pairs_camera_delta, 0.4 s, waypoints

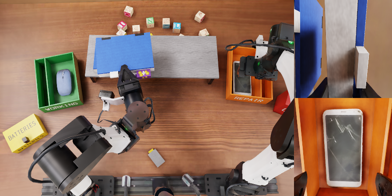R 366 -88 875, -2 11 99, 99 13 0, 77. L -69 -87 787, -28 -91 31, -7 -30 -95, 31. Camera 902, -2 -31 -95

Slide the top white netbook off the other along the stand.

R: position x=+0 y=+0 z=+0 rotation rx=+0.0 ry=+0.0 rz=-0.1 grip=-1 | L: position x=+112 y=-1 z=+0 rotation rx=-1.1 ry=-0.5 rz=+7.4 grip=-31
